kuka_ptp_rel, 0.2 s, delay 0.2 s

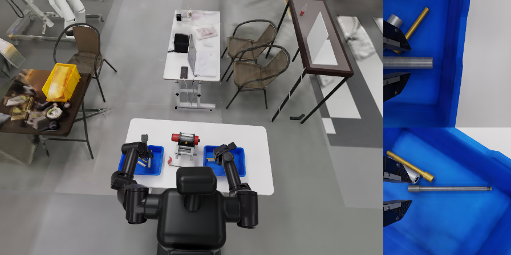R joints -21 -8 15 -67 -94 21 -77, 439 -198 60, 3 -5 -100, -85 -53 0, 27. L joints -28 29 -18 -65 55 70 23, 452 341 61, 17 2 -98, 8 -100 -1, 36. Camera -139 14 1605, 49 0 -87, 4 -100 2

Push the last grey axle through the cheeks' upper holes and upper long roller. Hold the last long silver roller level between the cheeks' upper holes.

R: PTP_REL {A1 -0.54, A2 0.15, A3 0.48, A4 1.88, A5 0.56, A6 -0.23, A7 1.37}
R: GRIP(27.6)
L: PTP_REL {A1 -0.43, A2 -0.42, A3 -1.13, A4 1.81, A5 -1.16, A6 -1.53, A7 -1.37}
L: GRIP(35.4)
